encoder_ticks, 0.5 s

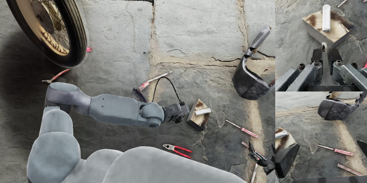R joints -118 55 62 106 37 -9 -24, 313 -464 274, 81 13 -58, 15 -99 -2, 101. L joints 25 -60 59 -101 -58 31 -24, 364 -120 190, 37 -55 -75, -83 -56 0, 8. Camera 102 53 1207, 28 9 -96, 31 -95 0
703,2677,2749,3249,2473,1951,1770,101,2331,1365,2716,900,1394,2404,1774,8

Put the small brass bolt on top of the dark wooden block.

703,2677,2749,3249,2473,1951,1770,101,2282,1232,2783,1023,1370,2388,1785,0
